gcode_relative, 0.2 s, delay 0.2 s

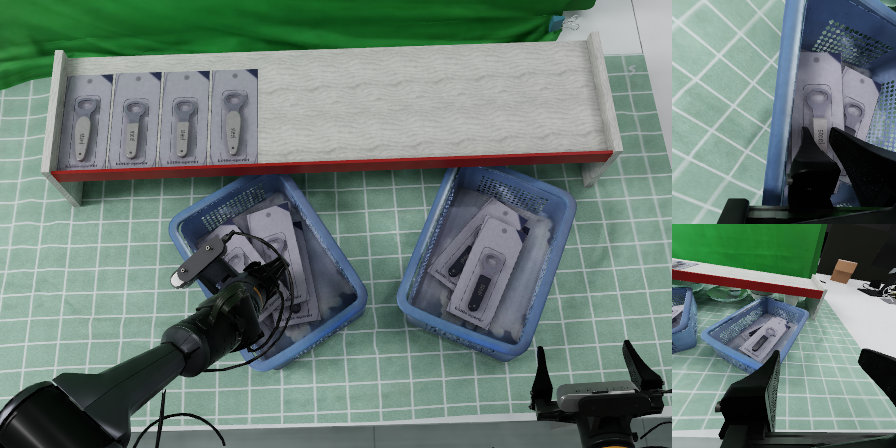R 174 -309 140, 92 -4 -39, 3 -99 16, 100. L 303 132 38, 43 1 -90, 59 -76 27, 29. Camera 28 11 1024, 35 -1 -94, -2 -100 0

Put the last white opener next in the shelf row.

T2 G91 G1 X0.4 Y0.2 Z1.6 A0.0 B-0.2 C0.0 S24.4
